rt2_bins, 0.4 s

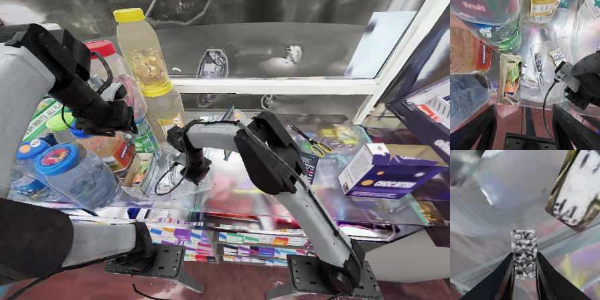R 265 151 17, 1 9 -100, 89 -46 -3, 25. L 245 316 275, 39 6 -92, 17 -99 0, 59. Camera -81 -4 559, 68 9 -72, 8 -100 -4

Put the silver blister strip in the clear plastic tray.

0 128 128 128 128 128 128 204 128 128 128 128 128 128 99
